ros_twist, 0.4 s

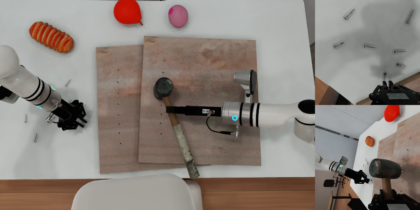R 304 -79 108, 14 89 -43, 18 -45 -87, 24. L 285 180 33, -23 -35 -91, 84 -54 0, 10. Camera 144 -11 881, 22 -3 -98, -2 -100 3

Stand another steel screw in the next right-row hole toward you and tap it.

right_twist: {linear: {x: -0.073, y: -0.055, z: 0.030}, angular: {x: -0.02, y: 0.01, z: 0.12}}
right_gripper: {position: 0.000}
left_twist: {linear: {x: -0.002, y: -0.001, z: -0.044}, angular: {x: 0.00, y: 0.01, z: 0.02}}
left_gripper: {position: 0.010}
